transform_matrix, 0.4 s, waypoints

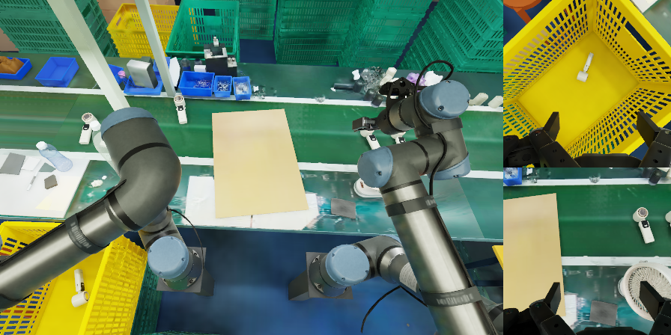R 371 -336 421, 49 2 -87, 2 -100 -1, 88. L -94 720 262, 10 17 -98, 76 -65 -3, 88. Camera -156 34 1023, 52 0 -85, 4 -100 3
right matrix: 0.872 0.019 0.489 0.371 0.013 -1.000 0.016 -0.336 0.489 -0.007 -0.872 0.421; gripper: 0.088
left matrix: 0.643 0.759 0.100 -0.094 0.741 -0.650 0.167 0.720 0.191 -0.033 -0.981 0.262; gripper: 0.088

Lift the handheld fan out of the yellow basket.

left matrix: 0.886 0.457 0.081 -0.045 0.456 -0.889 0.040 0.755 0.090 0.002 -0.996 0.178
